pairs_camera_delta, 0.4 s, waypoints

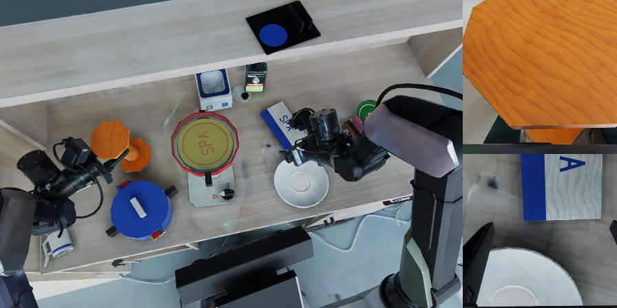R 181 -27 812, -26 -17 95, 89 -43 16, 98. L -280 -17 747, 68 -58 45, 72 65 -24, 37. Camera 792, 0 -36 -93

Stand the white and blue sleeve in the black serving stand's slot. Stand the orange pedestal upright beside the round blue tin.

R: position x=+3 y=+2 z=+2 rotation rx=-0.6 ry=+0.0 rz=+0.3 grip=-1 | L: position x=+0 y=-1 z=+0 rotation rx=+0.3 ry=+0.2 rz=+0.1 grip=-17
